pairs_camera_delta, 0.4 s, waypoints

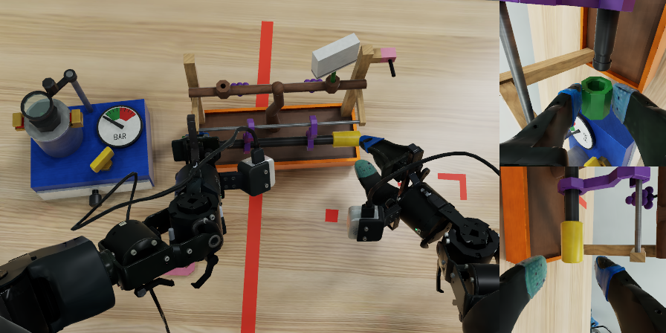R 158 -20 875, -56 -62 55, -2 -66 -75, 40. L -72 -29 883, -5 -49 87, 7 87 50, 26. Camera 910, 0 -33 -94

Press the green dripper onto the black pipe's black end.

R: rotation rx=+0.0 ry=+0.1 rz=+0.0 grip=+1 | L: position x=+3 y=+0 z=+1 rotation rx=+0.3 ry=-0.4 rz=+0.4 grip=-26
